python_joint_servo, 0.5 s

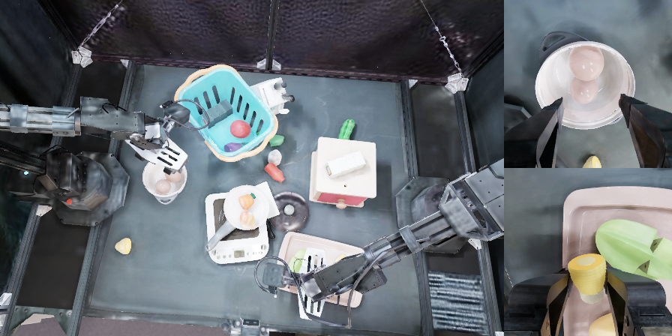R joints 30 17 16 -1 55 37, -205 -132 27, 0 1 -100, 100 -10 0, 26. L joints 13 -21 45 1 64 -53, 50 250 106, 3 -4 -100, -43 -90 2, 51. Camera -234 21 923, 34 1 -94, 7 -100 2
right.servo_j([0.526, 0.293, 0.287, -0.010, 0.968, 0.654])
right.gripper.move(0.026)
left.servo_j([0.226, -0.370, 0.779, 0.015, 1.111, -0.918])
left.gripper.move(0.051)

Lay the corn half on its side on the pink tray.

right.servo_j([0.527, 0.279, 0.302, -0.011, 0.972, 0.657])
right.gripper.move(0.039)
left.servo_j([0.223, -0.370, 0.795, 0.024, 1.094, -0.929])
